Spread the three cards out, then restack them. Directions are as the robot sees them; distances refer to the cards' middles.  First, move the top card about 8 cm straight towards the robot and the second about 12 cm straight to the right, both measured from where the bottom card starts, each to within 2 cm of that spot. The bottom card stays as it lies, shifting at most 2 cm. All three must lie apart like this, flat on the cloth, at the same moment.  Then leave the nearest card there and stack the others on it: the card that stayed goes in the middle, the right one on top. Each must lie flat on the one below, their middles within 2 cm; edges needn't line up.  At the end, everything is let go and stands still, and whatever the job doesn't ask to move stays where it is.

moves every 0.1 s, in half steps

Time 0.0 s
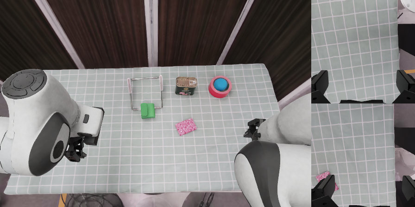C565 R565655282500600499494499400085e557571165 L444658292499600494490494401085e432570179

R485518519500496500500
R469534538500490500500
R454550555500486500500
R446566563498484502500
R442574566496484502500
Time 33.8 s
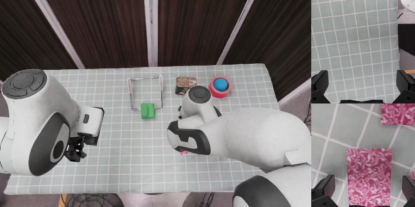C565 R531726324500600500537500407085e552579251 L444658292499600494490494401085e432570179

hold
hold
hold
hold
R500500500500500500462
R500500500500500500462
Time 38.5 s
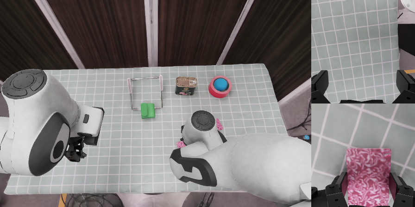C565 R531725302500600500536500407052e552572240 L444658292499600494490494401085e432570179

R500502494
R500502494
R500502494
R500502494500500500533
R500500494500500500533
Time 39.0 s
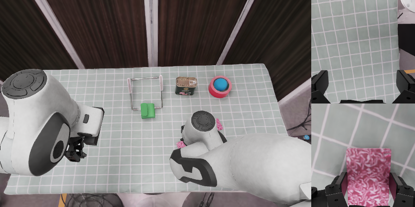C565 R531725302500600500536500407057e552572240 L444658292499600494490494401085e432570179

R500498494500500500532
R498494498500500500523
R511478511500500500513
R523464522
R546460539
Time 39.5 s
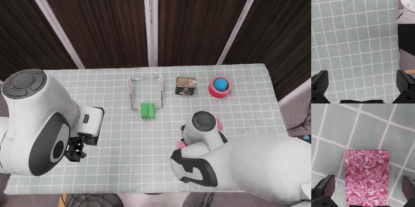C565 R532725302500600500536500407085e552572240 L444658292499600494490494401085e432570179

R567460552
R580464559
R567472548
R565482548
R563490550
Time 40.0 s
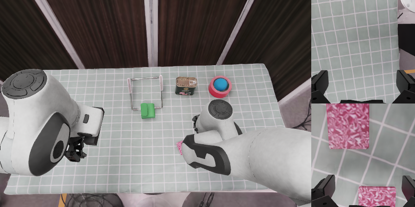C565 R545721311501600501535501406085e557571240 L444658292499600494490494401085e432570179

R564496556
R555500550
R549506547
R541508541
R536508538
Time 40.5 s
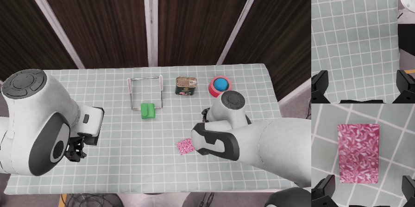C565 R555722318501600501535501406085e560573244 L444658292499600494490494401085e432570179

R532506534
R526504530
R518500525
R513502521
R509504517
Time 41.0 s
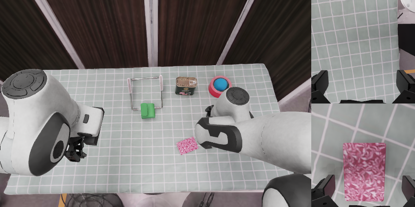C565 R560724322502600501535500406085e561576248 L444658292499600494490494401085e432570179

R509506515
R507504514
R507504512
R505504512
R503500512
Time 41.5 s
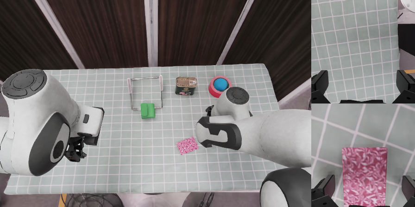C565 R561727323501600500535499406085e562577250 L444658292499600494490494401085e432570179

R501498512
R501494512
R501492512
R501492512
R501492512
R501492512
R501492512
R501492512
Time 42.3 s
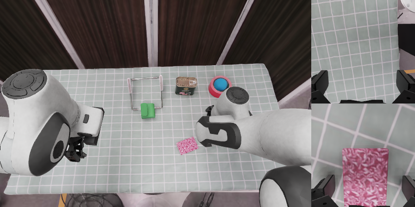C565 R561727323501600499536499407085e562578250 L444658292499600494490494401085e432570179

R501492510
R500494504
R498496500
R494498498
R494498496
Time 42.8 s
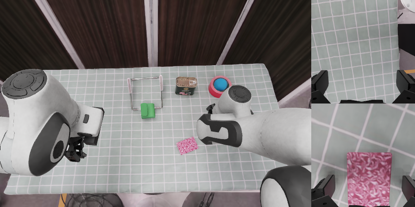C565 R562726325501600500536500407085e562578250 L444658292499600494490494401085e432570179

R494498496
R494498496
R494498496
R494498496
R496498498
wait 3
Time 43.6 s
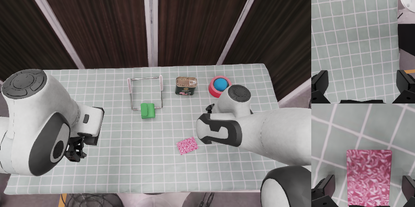C565 R561726324500600499536499407085e562578250 L444658292499600494490494401085e432570179

hold
R500498500500502500462
R500498500500502500462
R500498500500502500465
R500498500500500500475
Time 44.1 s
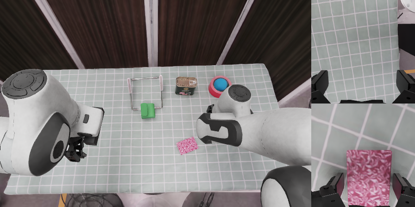C565 R561726324500600499536499407062e562578250 L444658292499600494490494401085e432570179

R500500500500500500485
R503502492500500500494
R503502492500500500495
R503502492500500500495
R501502492
R501502492
R501502492
R501502492
R495482490
R489462485
R466456468
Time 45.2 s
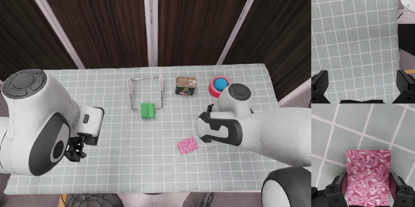C565 R560725325499600499536499407052e562577249 L444658292499600494490494401085e432570179

R447452452
R432456437
R422468429
R419478425
R421486425
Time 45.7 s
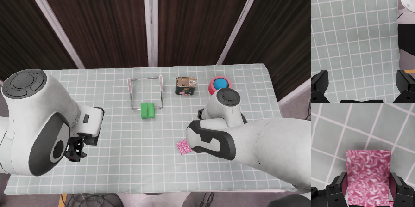C565 R548720316499600498538498407052e558572242 L444658292499600494490494401085e432570179

R440490440
R443494444504504498490
R449498451506504498490
R449500453506504498490
R453502457506504498490
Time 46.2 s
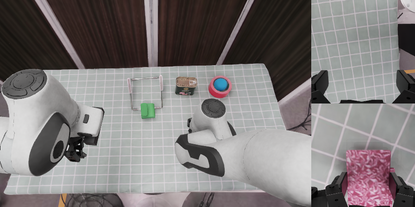C565 R538720308499600497537497407052e555571238 L444658292499600494490494401085e432570179

R466500468506504498490
R474502474506504498490
R481504481506502498490
R483506483506502498490
R485506485506502498490
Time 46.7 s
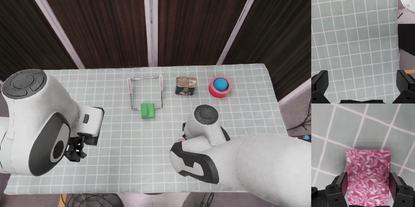C565 R532722303499600497537498407052e553570238 L444658292499600494490494401085e432570179

R489508489506502498490
R493512491506502498490
R496514496
R496516496
R496516498
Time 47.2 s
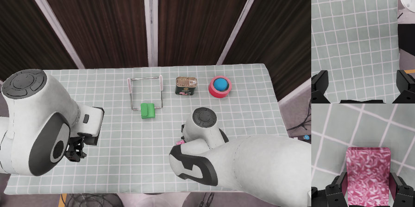C565 R531723302499600498537498407052e553571238 L444658292499600494490494401085e432570179

R498514498
R498514498
R498512500
R498510500
R498508500
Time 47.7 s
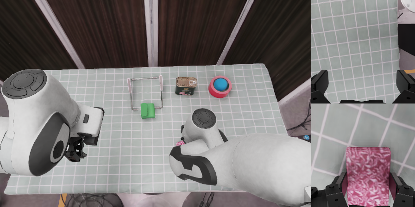C565 R531724302499600497537498407052e553571239 L444658292499600494490494401085e432570179

R500506500
R500506500
R500506498
R500504498
R500504498
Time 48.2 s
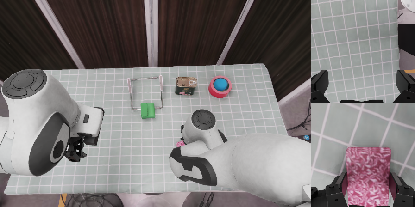C565 R531725302499600499536499407052e552571240 L444658292499600494490494401085e432570179

hold
hold
hold
hold
hold
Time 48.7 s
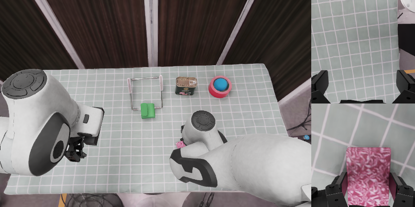C565 R531725302500600500536500407052e552571240 L444658292499600494490494401085e432570179

hold
hold
R500502498500500500533
R500500498500500500533
R500498498498500500532
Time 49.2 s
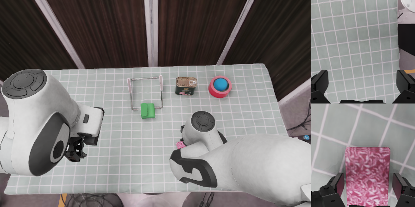C565 R531725301500600500536500407067e552571239 L444658292499600494490494401085e432570179

R500494500500500500523
R500472504500500500513
R500450504
R508404503
R516366499
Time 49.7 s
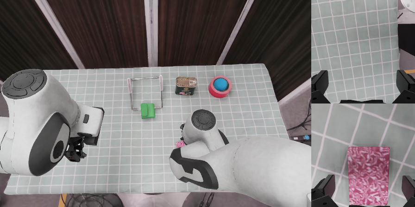C565 R531723302500600500535500406085e552570237 L444658292499600494490494401085e432570179

R526350498
R536352494
R531394488
R521436481
R511470479
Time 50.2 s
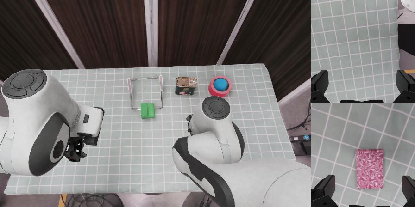C565 R535701304501600502535501406085e555564218 L444658292499600494490494401085e432570179

R507488480496496502500
R505492484494496502500
R503492490496498502500
R503490492
R503490492
R503490492
R503490492
R503490492
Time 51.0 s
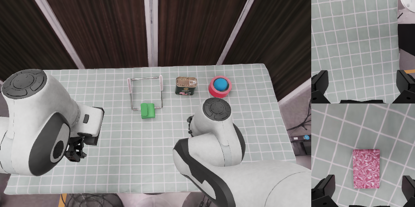C565 R536701302501600501535500406085e555563216 L444658292499600494490494401085e432570179

R503488492
R500488496
R500490498
R500494498
hold
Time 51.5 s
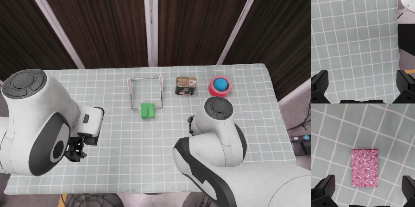C565 R536700302500600500535500406085e555563215 L444658292499600494490494401085e432570179

hold
hold
hold
hold
hold
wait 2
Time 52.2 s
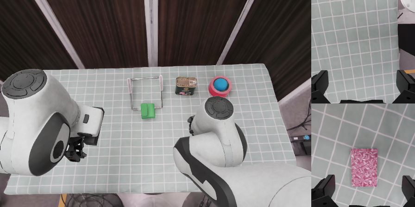C565 R536700302500600500536500407085e555563215 L444658292499600494490494401085e432570179

hold
hold
hold
hold
hold
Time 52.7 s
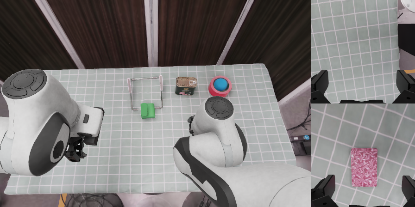C565 R536700302500600500536500407085e555563215 L444658292499600494490494401085e432570179

done
